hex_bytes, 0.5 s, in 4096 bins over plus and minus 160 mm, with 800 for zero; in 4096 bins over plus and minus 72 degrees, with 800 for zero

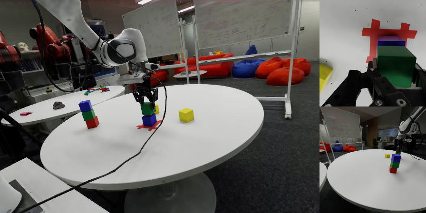R -97 236 695, 0 100 -1, -87 1 50, 50. Camera 319, -6 32 94, 98 17 0

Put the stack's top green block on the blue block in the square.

80A801801800800800E15
